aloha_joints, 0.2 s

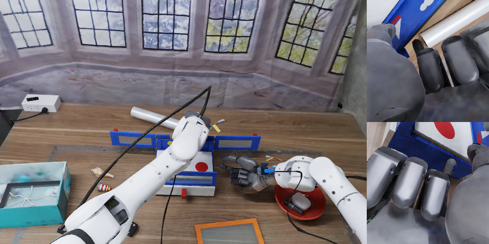R joints -24 -43 -36 -77 97 -49 -13, 629 -125 95, 36 93 0, 0 0 100, 21, tips -46 -145 235, -43 -175 234, -17 -140 136, 2 -141 135, 18 -144 125. L joints 8 0 53 -60 72 21 -41, 710 -43 114, 11 20 -97, 99 3 12, 31, tips -60 144 228, -59 184 227, -28 144 137, -6 148 132, 11 151 128. Camera -40 31 918, 72 -2 -69, 0 -100 3
[0.140, 0.003, 0.917, -1.043, 1.256, 0.371, -0.719, 0.32, -0.060, 0.144, 0.228, -0.059, 0.184, 0.227, -0.028, 0.144, 0.137, -0.006, 0.148, 0.132, 0.011, 0.151, 0.128, -0.425, -0.757, -0.621, -1.338, 1.689, -0.856, -0.227, 0.22, -0.046, -0.145, 0.235, -0.043, -0.175, 0.234, -0.017, -0.140, 0.136, 0.002, -0.141, 0.135, 0.018, -0.144, 0.125]

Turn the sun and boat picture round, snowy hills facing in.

[0.141, 0.000, 0.917, -1.028, 1.246, 0.358, -0.712, 0.00, -0.053, 0.156, 0.223, -0.054, 0.170, 0.222, -0.028, 0.144, 0.137, -0.006, 0.148, 0.132, 0.011, 0.152, 0.128, -0.425, -0.757, -0.621, -1.338, 1.689, -0.856, -0.227, 0.25, -0.046, -0.145, 0.235, -0.043, -0.174, 0.233, -0.017, -0.140, 0.136, 0.002, -0.141, 0.135, 0.018, -0.144, 0.125]
